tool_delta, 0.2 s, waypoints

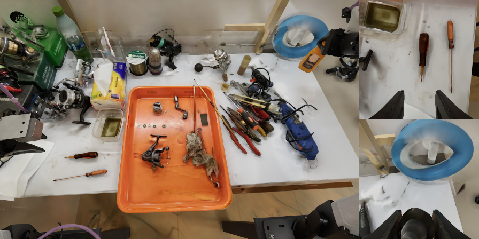R 471 378 483, 4 62 79, 100 2 -7, 29. L -338 436 162, 45 89 10, 16 3 -99, 29. Camera 567, 2 88 47, 100 -3 0

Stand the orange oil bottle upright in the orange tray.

R519476453509503492493 L509518478495505500501
